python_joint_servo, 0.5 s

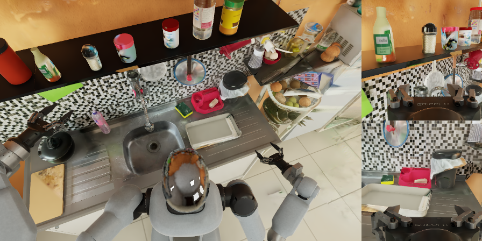R joints -105 67 98 117 29 -26 -72, 305 -455 175, 88 37 -28, 39 -92 2, 102. L joints 11 64 11 -99 -118 27 63, 285 424 644, 88 -46 -14, -46 -89 0, 74. Camera -177 11 1243, 54 -1 -84, -5 -100 -2
right.servo_j([-1.828, 1.168, 1.714, 2.034, 0.514, -0.461, -1.252])
right.gripper.move(0.102)
left.servo_j([0.189, 1.109, 0.197, -1.725, -2.059, 0.479, 1.101])
left.gripper.move(0.074)

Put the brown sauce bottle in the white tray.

left.servo_j([0.382, 1.167, 0.152, -1.517, -2.226, 0.487, 1.001])
left.gripper.move(0.072)
